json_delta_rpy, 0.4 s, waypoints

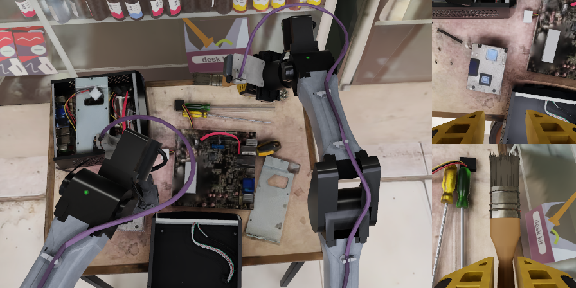R 536 -46 73, 22 65 -73, 96 -2 27, 13. L 257 143 191, 29 3 -96, 18 -98 2, 28. Camera 55 -9 1053, 33 1 -95, 4 -100 0

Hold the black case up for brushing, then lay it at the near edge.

{"right": {"position": {"x": 4.5, "y": 18.8, "z": -35.3}, "rotation": {"roll": -1.2, "pitch": 3.5, "yaw": -2.1}, "grip": 0.00}, "left": {"position": {"x": -10.2, "y": 31.1, "z": 6.9}, "rotation": {"roll": 1.3, "pitch": -1.2, "yaw": 1.2}}}
